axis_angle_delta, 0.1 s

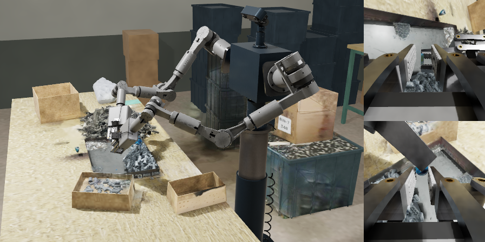R 621 -17 100, 27 70 -66, 84 -50 -20, 17. L 635 7 114, 27 -71 -65, -26 -71 66, 22. Camera 942 1674 845, -32 -88 -34, -94 35 0

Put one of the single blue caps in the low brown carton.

right position: 0.0 0.0 0.0; gripper: 1.3
left position: -0.1 -0.1 -0.3; rotation: 0.48 -0.04 -0.88 0.5; gripper: 1.6
